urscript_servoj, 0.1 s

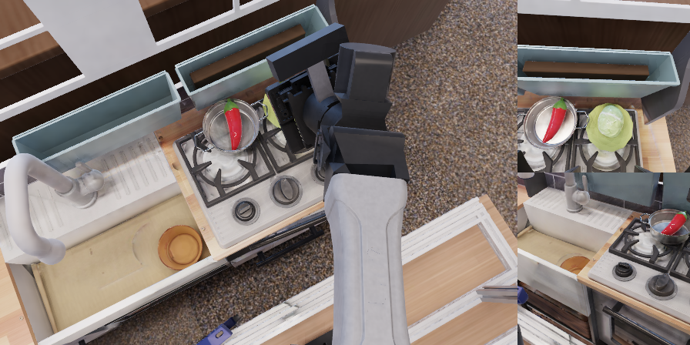R joints -33 86 70 -34 -19 -28, 338 -172 142, 69 -5 -72, 1 -100 8, 59. Camera 154 9 746, 22 -12 -97, -45 -89 1
servoj([-0.5696, 1.4942, 1.2162, -0.5922, -0.3363, -0.4826])
rq_move(51)

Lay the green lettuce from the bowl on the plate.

servoj([-0.5701, 1.4903, 1.2132, -0.5859, -0.3411, -0.4859])
rq_move(48)
